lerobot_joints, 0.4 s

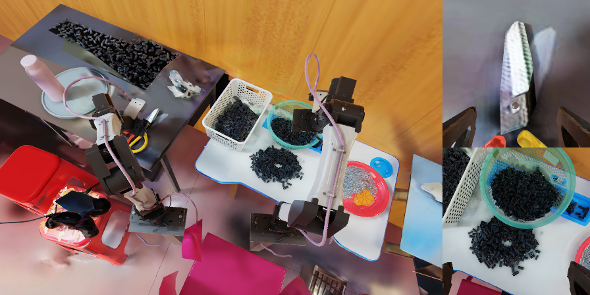R joints -13 74 91 -79 -7 -10, 274 -273 217, 47 2 -88, -1 -100 -3, 90. L joints 32 89 60 -37 32 48, 340 335 44, 56 -27 -78, -40 -92 3, 64. Camera -181 -6 891, 46 2 -89, 7 -100 2
{"right_j1.pos": -13.4, "right_j2.pos": 74.1, "right_j3.pos": 90.7, "right_j4.pos": -79.3, "right_j5.pos": -7.1, "right_j6.pos": -10.5, "right_grip.pos": 100, "left_j1.pos": 31.7, "left_j2.pos": 89.4, "left_j3.pos": 59.5, "left_j4.pos": -37.0, "left_j5.pos": 31.6, "left_j6.pos": 47.8, "left_grip.pos": 71}

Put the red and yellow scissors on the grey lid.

{"right_j1.pos": -13.4, "right_j2.pos": 74.1, "right_j3.pos": 90.7, "right_j4.pos": -79.3, "right_j5.pos": -7.1, "right_j6.pos": -10.5, "right_grip.pos": 100, "left_j1.pos": 31.2, "left_j2.pos": 88.6, "left_j3.pos": 58.7, "left_j4.pos": -35.1, "left_j5.pos": 32.8, "left_j6.pos": 48.0, "left_grip.pos": 71}
